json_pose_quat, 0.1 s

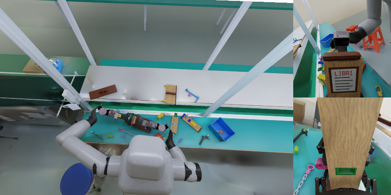R 367 117 139, 27 95 -16, 92 -21 32, 71. L 352 127 187, -11 -94 -33, -92 21 -32, 64. Camera 12 8 1196, 49 1 -87, 6 -100 2
{"right": {"position": [0.367, 0.117, 0.139], "rotation": [0.299, -0.527, -0.552, -0.573], "gripper": 0.071}, "left": {"position": [0.352, 0.127, 0.187], "rotation": [0.360, 0.432, -0.691, 0.454], "gripper": 0.064}}

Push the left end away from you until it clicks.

{"right": {"position": [0.366, 0.118, 0.139], "gripper": 0.067}, "left": {"gripper": 0.023}}
